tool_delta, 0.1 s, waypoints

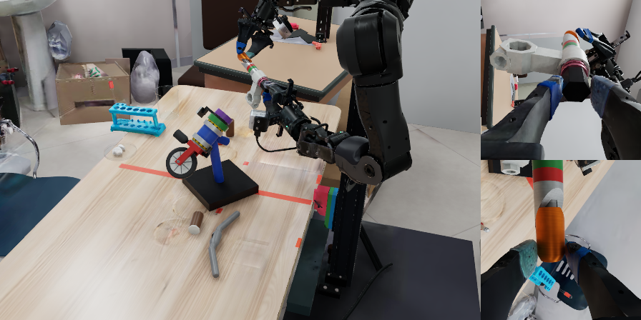R 8 492 1249, -45 66 -60, -51 -74 -44, 23. L 66 527 1119, -47 -23 85, 10 -97 -20, 24. Camera 776, 0 55 84, 100 0 0

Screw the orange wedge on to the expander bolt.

R507499503499503500477 L500501501499499501476
